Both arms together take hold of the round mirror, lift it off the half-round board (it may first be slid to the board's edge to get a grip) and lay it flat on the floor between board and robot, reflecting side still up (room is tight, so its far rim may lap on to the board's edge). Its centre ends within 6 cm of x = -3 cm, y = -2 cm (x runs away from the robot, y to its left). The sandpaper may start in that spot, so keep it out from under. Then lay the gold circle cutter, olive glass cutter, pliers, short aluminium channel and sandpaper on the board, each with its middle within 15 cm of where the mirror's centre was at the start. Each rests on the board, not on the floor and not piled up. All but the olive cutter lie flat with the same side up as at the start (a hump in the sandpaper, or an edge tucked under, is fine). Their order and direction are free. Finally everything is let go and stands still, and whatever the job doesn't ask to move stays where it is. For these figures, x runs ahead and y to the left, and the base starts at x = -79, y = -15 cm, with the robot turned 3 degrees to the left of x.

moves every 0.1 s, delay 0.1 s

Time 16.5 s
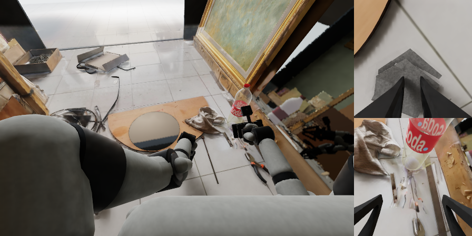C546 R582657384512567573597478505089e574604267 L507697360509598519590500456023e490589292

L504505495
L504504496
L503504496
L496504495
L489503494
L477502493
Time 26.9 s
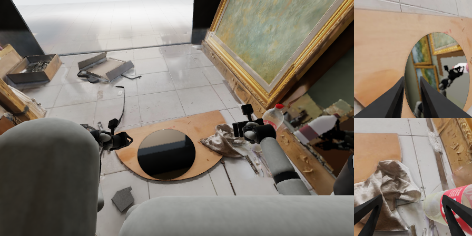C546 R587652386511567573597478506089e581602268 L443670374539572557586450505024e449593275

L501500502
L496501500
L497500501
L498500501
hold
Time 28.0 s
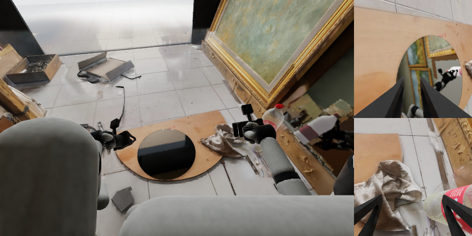C546 R587652386510567573598479506089e581602268 L445670375540570558584446507024e451593276

R424540501489496530500e482496523
R407534501488496535500e478494526
R405522501489497536500e477492527
R411511499490497532500e479491525
R427503498492498525500e483492520
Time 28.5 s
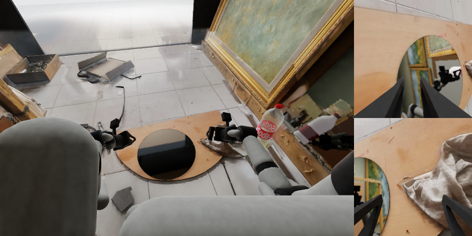C546 R548669383466575557593536508089e572599279 L445670375540570558584446507024e451593276

R453499499495499516500e489494513
R481499501499499507500e495498506
R495500502
R501503500
R501503500
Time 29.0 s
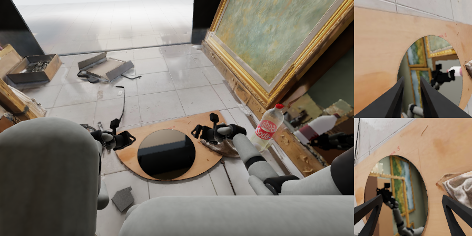C546 R530668383450570551584554508089e567597283 L445670375540570558584446507024e451593276

R501503500
R501503500
R501502500
hold
hold
R500508501500500500486 L500508502
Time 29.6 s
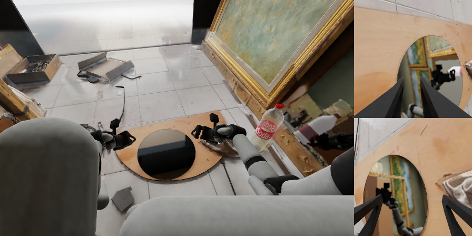C546 R530668383450570551584554508089e567596284 L445670375540570558584446507024e451593277

R500515502500500500486 L500514504
R500518501499500500480 L503517506
R497515503500500500488 L508515509
R497513506501500500480 L508513511
R497514505500500500487 L508512512
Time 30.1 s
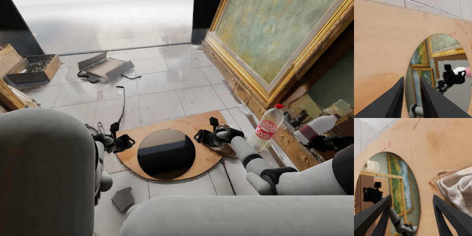C546 R532676383451571551584553507059e566595287 L443677375539571558584447508024e452589284

R498518503500501501480 L505515511
R499522500499500501487 L504522506
R499521502500500500479 L504524505
R500524500499500500487 L504524505
R498518498499501500494 L505516502
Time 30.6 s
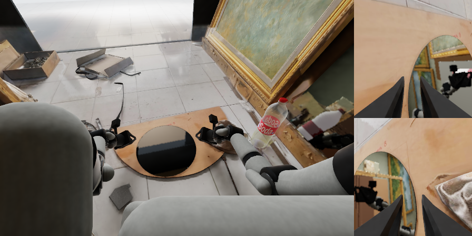C546 R526676383452570552584554506024e559596285 L438677379541571557585447505024e446587287

R497513494 L509508498
R497507495 L508505495
R497507493 L501513485
R497507492 L502515482
R496507492 L505512485
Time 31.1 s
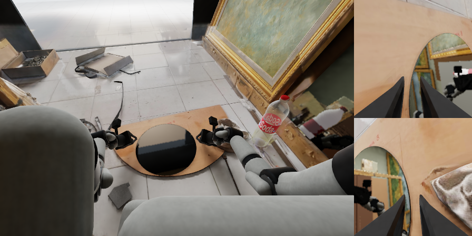C546 R527678382452571552584554505021e560597286 L442678379541570559584446505024e447590286

R496507493 L506508489
R495506494 L506508490
R497504496 L506507493
R495502498 L507506496
R492501499 L509503498
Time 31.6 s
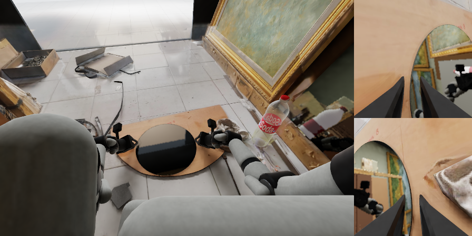C546 R526680380452571552584554505021e560599284 L443680376541570558584446505024e447595280

R493501499 L509503499
R492502498 L511504498
R491502498 L512505498
R492502497 L512504498
R495502497 L510504498
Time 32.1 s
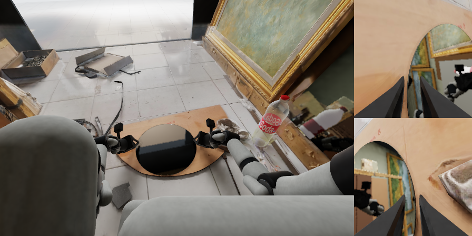C546 R524680380452571552584554505021e559599284 L445680376541570558585447505024e447596279

R498503497 L506503499
R498502499 L506503499
R498502499 L506503499
R498501499 L506503499
R498501499 L505503499
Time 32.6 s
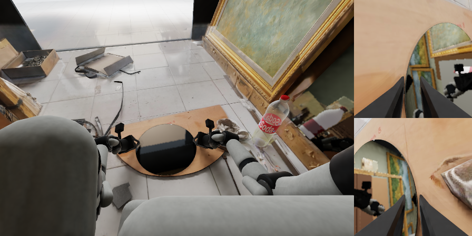C546 R523680380452571552584553505021e559599284 L446680376541570558585447505024e448596279

R499502499 L504503499
R499502499 L504503499
L503503499
L504502499
R499502499 L503502499
L503502499
L502503499
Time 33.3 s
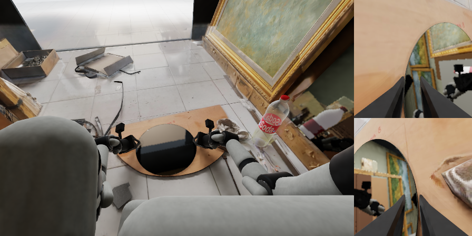C546 R523680380452571552585553505021e559599284 L446680376540570558585447505024e448597279

L502502499
L501502500
L501502500
L501502500
L501502500
L501502500
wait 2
L501502499
hold
R498500500 L503500499
R495498501 L506499499
R496498499 L505499497
R496497497 L503499495
R497498490 L502499490
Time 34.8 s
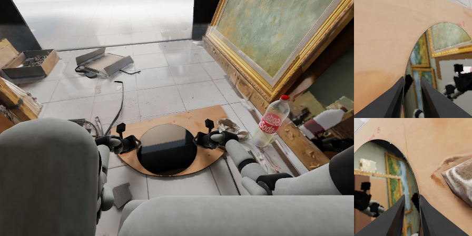C546 R523680380454572552585552504022e559600283 L448680375540571558585448506025e448598277

R495498485 L500499486
R494498481498498504500 L499499483499502498500
R494498479497497506500 L498499481497503496500
R494498478495496507500 L498499481496504494500
R494499478494495508500 L499499480495505493500
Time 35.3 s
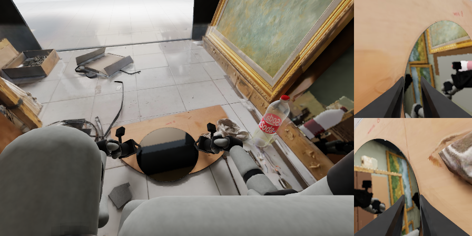C546 R524680372452572550584554503022e562605275 L449680367544571554583445505025e446601270

R495499478493494509500 L499499480495505493500
R496498477493495510500 L500499479495506492500
R497498477493495509500 L501499479495506492500
R497499477493494509500 L501499479494506492500
R496499479494494509500 L500499481495506493500
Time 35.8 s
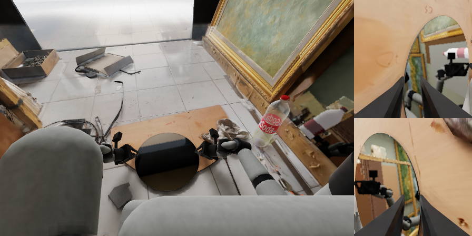C546 R524680361440570538577564503022e567606271 L448680358556570544577436504025e441598268

R496498481495495508500 L501499484495506493500
R496499483495496507500 L501499487496505494500
R495499490497497505500 L500499492498503497500
R494499491497497505500 L500499493499502498500
R494498491497497505500 L500499493498502497500
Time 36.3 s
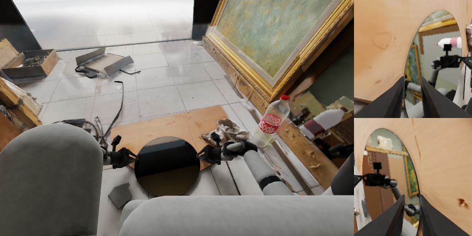C546 R525680355433568530571570503022e570605270 L449680352565568535571430503025e437595270

R494496491497497506500 L500500491498503496500
R494496491497497505500 L500499492498503496500
R493496491498497505500 L500499492498503497500
R493497493498497505500 L500499494498503498500
R494499493498498504500 L500500496
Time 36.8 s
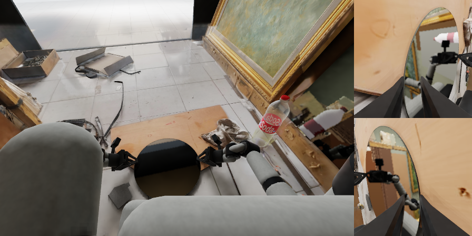C546 R525680351429566526569573502022e572605269 L449679348569566531568427503025e435594270

R493497497499498503500
R493497498499498503500
R493497498499499503500
R493497498
R493497498
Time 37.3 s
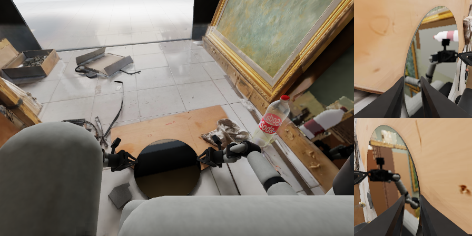C546 R525679350428565525567574502022e573605269 L449680347570566529568427502025e435594270

R494498498
R494498499
R495499499
R495500499
R495499499
R495498500
R495498500
R495499500
R495499500
R495498500
R495498500
R495499500
R495499500 B496499500
R495498500 B491496500
R495498500 B487494500
R495499500 B484492500
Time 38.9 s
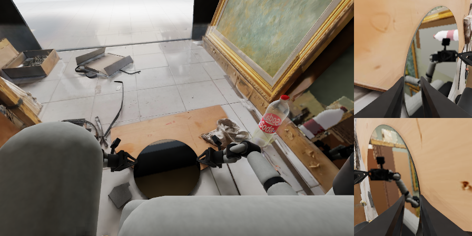C546 R525679349427565524567574502022e573605269 L449679346570566529568427502025e435593270

R496500500 B483491500
R496499501 L502500501 B483491500
R497499501 L502501501 B483491500
R497499501 L502500501 B483491500
R498500501 L503500501 B483491500
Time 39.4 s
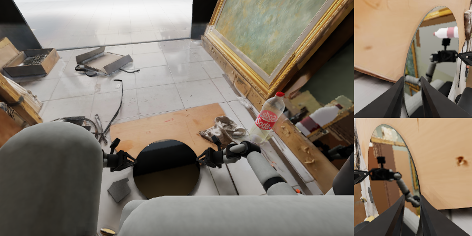C546 R525677352427564523566575502023e574602272 L449677349569566529568427503025e436591272

R498500500 L503500502 B483491500
L503501502 B483491500
L503501502 B483491500
R508505501 L500501502 B483491500
R513505503501501496500 L493501502 B483491500
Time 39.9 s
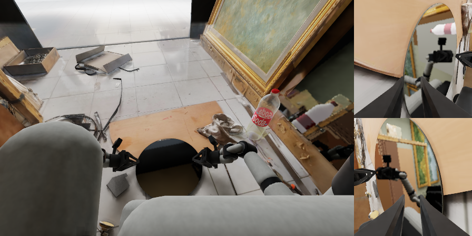C547 R523677344424561523563578502022e575604265 L455678343572564528566425501025e439593267

R511504503501501497500 L492501501 B488493500
R507502503 L492501501 B492495500
R504501503 L494501501
R502501502 L495501501
R501501502 L496501500
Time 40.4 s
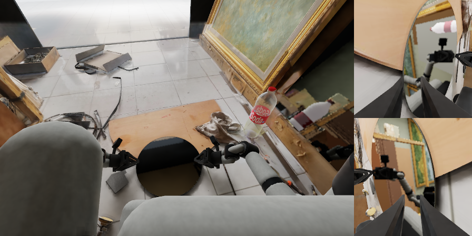C546 R519673348425562523564577502022e568599268 L447673346572564528566425502025e432588270

R501501501 L497501500
L497501500
hold
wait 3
R507502500 L499502499
R512502500 L499503499
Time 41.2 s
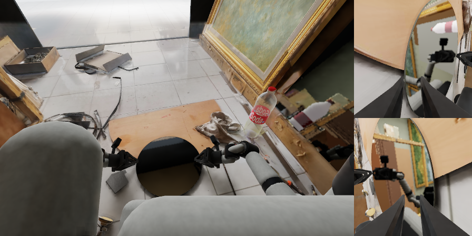C546 R519673349426562524565576502022e569599268 L446673347571565528567426502025e431587270

R513503499 L498503498
R508502499 L499502499
R507502500 L499503498
R508502499 L499503498
R509502500 L498503498
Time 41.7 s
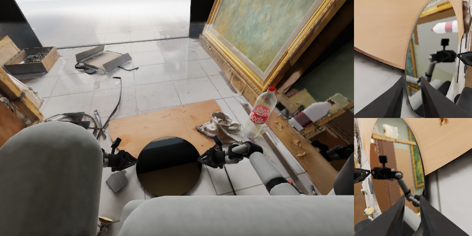C546 R523673348426562524565576502022e571598268 L446673347571565528567426502025e431587270

R509502500 L498504498
R508502500 L499504498
R505502500 L499502499
R502502499
hold
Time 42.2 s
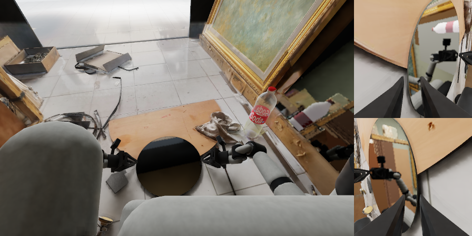C546 R526673349426563524565576502022e572598268 L446674346571565528567426502025e431587270

L500502499
L500502499
hold
R499502500 L501502501
R498504501 L502503501
